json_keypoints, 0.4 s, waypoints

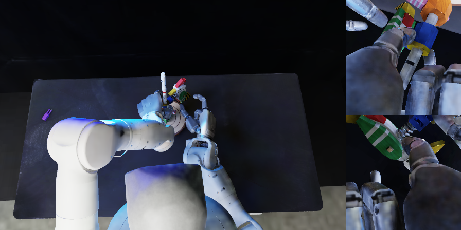R 533 -65 154, 79 56 -27, -57 82 1, 53, tips -53 -63 203, -51 -127 203, -26 -75 100, -5 -78 94, 13 -85 83. L 526 23 168, 36 -33 -87, 71 70 3, 24, tips -42 80 195, -44 115 197, -25 76 99, -4 79 94, 15 84 84. Camera 67 -8 1231, 36 0 -93, -1 -100 -1
{"right": {"points": [438.5, -131.5, 185.7, 553.9, -94.7, 153.4, 512.1, -35.1, 154.1], "thumb": [-52.5, -63.3, 203.1], "index": [-50.5, -127.4, 203.3], "middle": [-25.7, -75.5, 100.0], "ring": [-4.7, -78.0, 93.8], "little": [13.4, -84.8, 83.4]}, "left": {"points": [482.3, 63.0, 272.1, 541.6, 38.8, 168.3, 510.1, 8.0, 166.8], "thumb": [-42.0, 80.1, 194.8], "index": [-43.5, 114.8, 196.9], "middle": [-24.5, 76.5, 99.5], "ring": [-4.3, 78.6, 94.1], "little": [14.8, 84.2, 84.0]}}

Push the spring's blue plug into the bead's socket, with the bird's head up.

{"right": {"points": [439.6, -131.5, 186.5, 555.7, -95.4, 154.3, 512.3, -33.8, 155.2], "thumb": [-52.5, -63.5, 203.1], "index": [-50.5, -127.2, 203.2], "little": [13.4, -84.9, 83.4]}, "left": {"points": [480.2, 60.6, 264.1, 532.6, 30.8, 159.9, 519.1, 16.0, 159.2], "thumb": [-42.2, 79.6, 195.0], "index": [-43.4, 114.3, 196.8]}}
